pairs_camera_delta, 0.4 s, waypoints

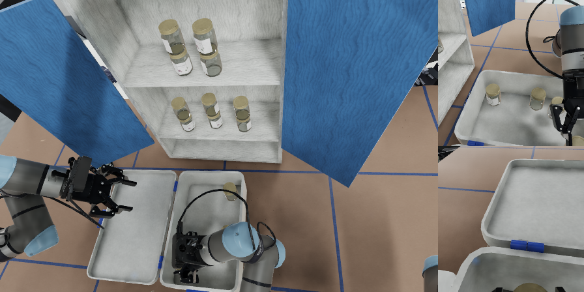R -128 359 805, -60 47 65, -8 -84 54, 58. L -247 143 740, 82 29 49, 2 85 -53, 72. Camera 923, -18 -52 -84

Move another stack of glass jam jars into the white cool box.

R: position x=-7 y=-64 z=-72 rotation rx=+0.8 ry=+2.2 rz=+3.6 grip=+14 | L: grip=+1
